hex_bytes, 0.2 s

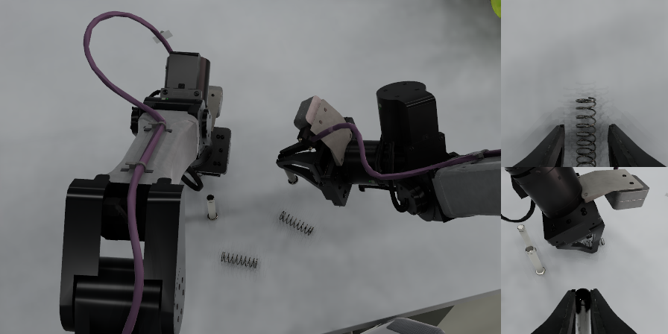R 51 710 453, -85 42 32, 35 0 94, 10. L -77 797 511, 6 92 39, 99 -1 -12, 30. Camera 815, 0 85 53, 100 0 0

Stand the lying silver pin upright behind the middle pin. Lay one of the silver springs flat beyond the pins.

8137F280982A8B17DAFFF8267EE71B7FC813802AB3
